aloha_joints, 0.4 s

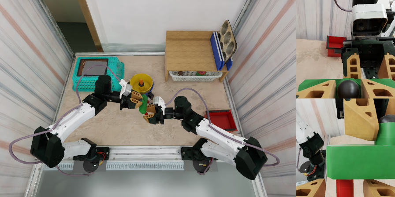R joints 44 55 28 15 -42 3, 151 -9 231, 7 98 -16, 98 -10 -18, 35. L joints -29 70 47 2 67 9, 199 19 271, -12 -98 -14, -98 9 17, 22. Camera -168 -28 960, 48 1 -88, 0 -100 -1
[-0.508, 1.214, 0.818, 0.042, 1.161, 0.164, 0.24, 0.770, 0.965, 0.492, 0.267, -0.729, 0.044, 0.37]

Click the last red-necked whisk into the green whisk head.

[-0.508, 1.214, 0.818, 0.042, 1.161, 0.164, 0.00, 0.604, 0.849, 0.477, 0.132, -0.884, -0.014, 0.37]
